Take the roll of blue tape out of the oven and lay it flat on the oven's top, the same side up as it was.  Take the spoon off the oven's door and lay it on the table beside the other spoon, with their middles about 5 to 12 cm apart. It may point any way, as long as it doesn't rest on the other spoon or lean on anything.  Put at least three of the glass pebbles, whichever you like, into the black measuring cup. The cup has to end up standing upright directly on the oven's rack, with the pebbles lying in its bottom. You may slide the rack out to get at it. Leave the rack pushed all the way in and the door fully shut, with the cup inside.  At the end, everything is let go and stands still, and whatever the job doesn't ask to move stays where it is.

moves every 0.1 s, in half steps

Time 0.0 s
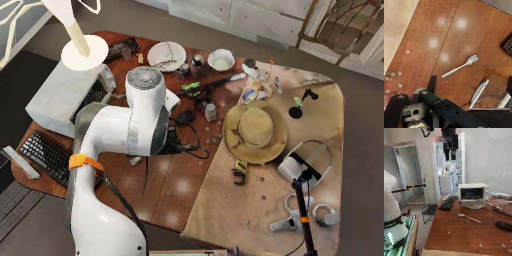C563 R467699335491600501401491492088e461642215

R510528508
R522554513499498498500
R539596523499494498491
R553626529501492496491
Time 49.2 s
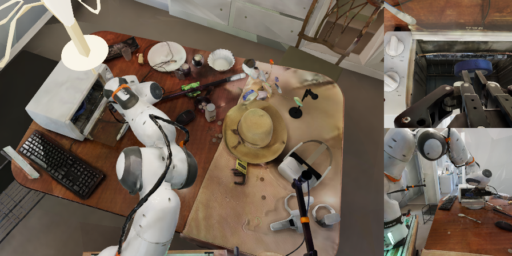C563 R399775423428564528464500407013e475677308

hold
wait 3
R483510513
R465522526
R436540548
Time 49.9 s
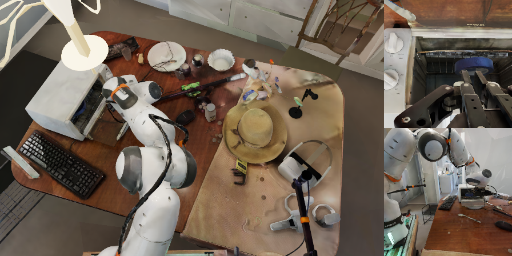C563 R397775424428563528464500407013e474679309

R415560564
R402576577
R397582587
R402578585
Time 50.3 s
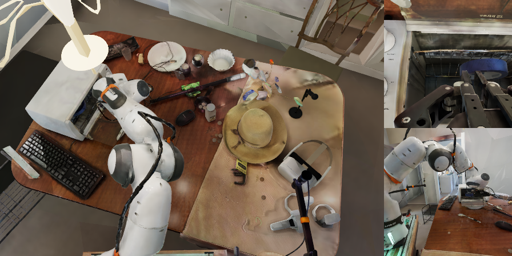C563 R384781431427563527465500406013e466688316

R412572581
R428560564
R441550551
R464540534
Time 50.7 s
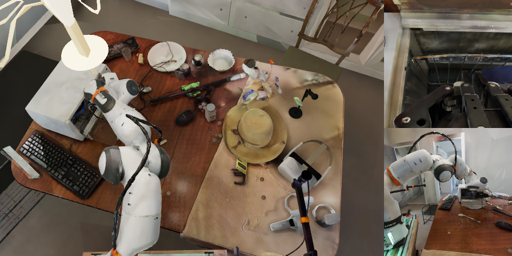C563 R371791441428563529464501407013e453704321

R483532523
R495530514495500495500
R500528508495500495500
R501526504495498495500
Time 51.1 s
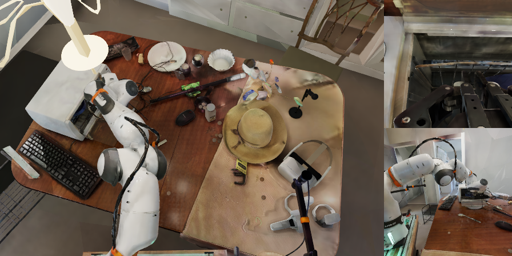C563 R370794443427562530463501407013e451709321

R498526501495498495500
R498524499495498495500
R497520497495498495500
R504518493494498493500
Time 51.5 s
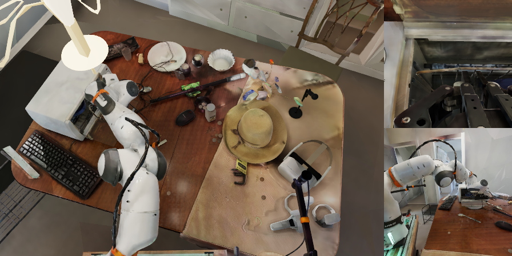C563 R370795443427562530463501407013e451711322

R514520490494498493500
R531522484494498493500
R548524477494498493500
R578524465494498493500
R604524454496498493500
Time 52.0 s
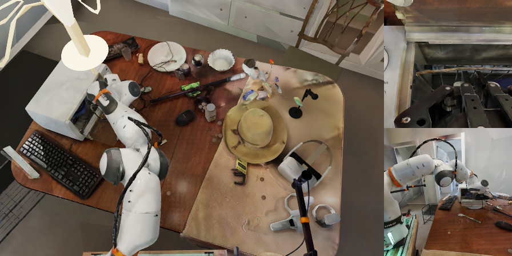C563 R372795442427561529463500407013e454709322

R623524447496498493500
R634524444497500490500
R636524442497500490500
R634524442497500488500
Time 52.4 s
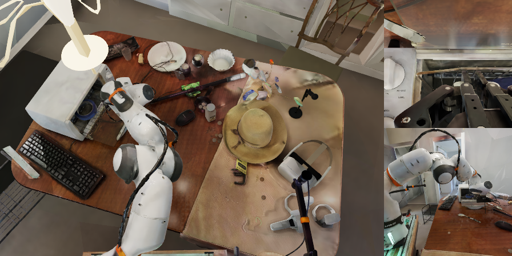C563 R387795437425561528465499406013e465703320

R613524452499502488500
R593524459499502488500
R568524468499502490500
R551524474499502490500
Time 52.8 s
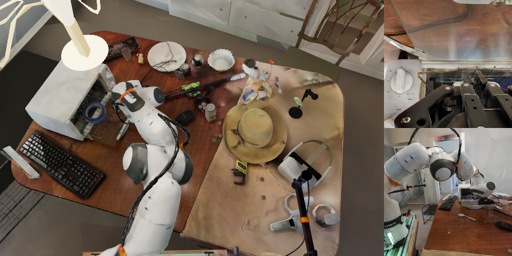C563 R397795433426561527465499406013e473698318

R536524480499502490500
R528524482497502490500
R523490486497502490500
R521456486497502490500
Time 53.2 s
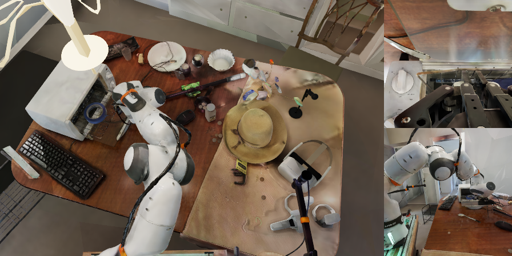C563 R398795432426561528464500407013e474697318

R502428483492502479517
R477408475486500469517
R447428462479500450540
R426454455473500437532
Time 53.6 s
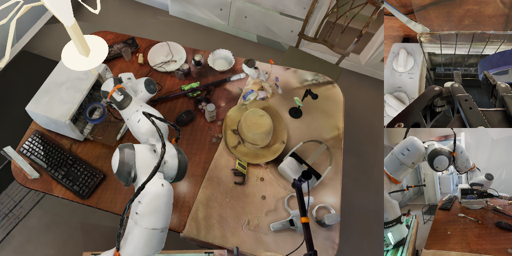C563 R395785433431568527464501407033e468689316

R437476458475502443534
R456488468480504454524
R494496483486504471515
R523504492489504480506
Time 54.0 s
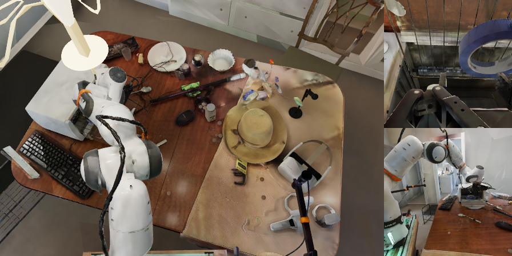C563 R382782428448583520466501406066e450681313

R534506495493504487500
R532504496493504489500
R521502492494504491500
R514500490494502493500
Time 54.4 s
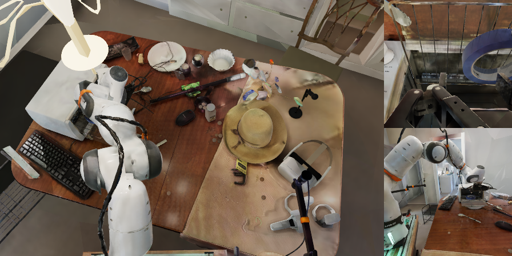C563 R385783429451585519465501406067e450681313

R508498492494502493500
R505496495497502495500
R501496496
hold
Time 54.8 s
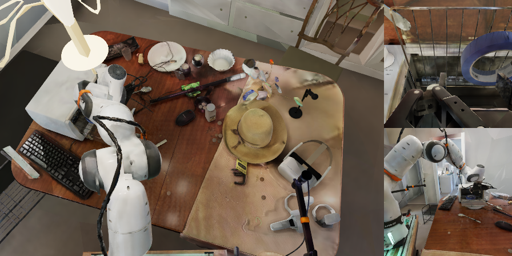C563 R386782428453587518464500407067e449681312

hold
R501504498
R504504499
R501502498
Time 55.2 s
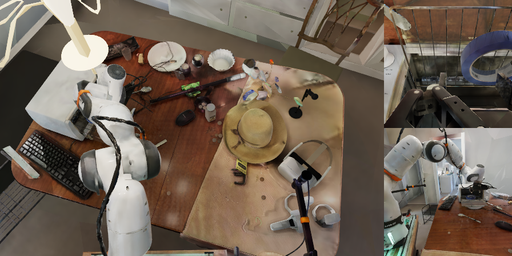C563 R386782428454587518464500407067e449681312

R501502498
hold
R490512501
R479522506
R470538510
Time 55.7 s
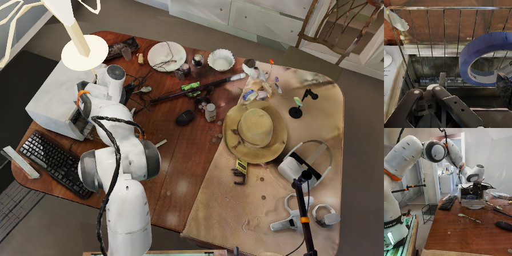C563 R386783427454587518464500407067e449681312

R463554516
R469560523
R477560529
R485548531505502503500
